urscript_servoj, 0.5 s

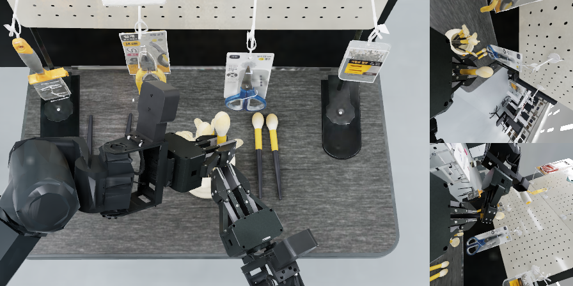R joints 3 -23 43 -99 -30 -22 -11, 454 -8 247, 87 47 15, 49 -82 -30, 14. L joints -29 29 -30 -109 83 58 24, 489 -4 282, 49 -68 -55, -56 -73 39, 13. Camera 132 -9 1143, 39 2 -92, 5 -100 0
servoj([0.0449, -0.3956, 0.7461, -1.7262, -0.5208, -0.3756, -0.1949]) # right
rq_move(223) # right
servoj([-0.5086, 0.4984, -0.5302, -1.9050, 1.4565, 1.0135, 0.4133]) # left
rq_move(224) # left

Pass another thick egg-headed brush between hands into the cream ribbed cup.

servoj([0.1302, -0.5412, 0.7107, -1.8515, -0.5823, -0.3053, -0.2353]) # right
rq_move(198) # right
servoj([-0.4640, 0.5226, -0.5528, -1.9760, 1.3112, 0.9167, 0.4045]) # left
rq_move(255) # left
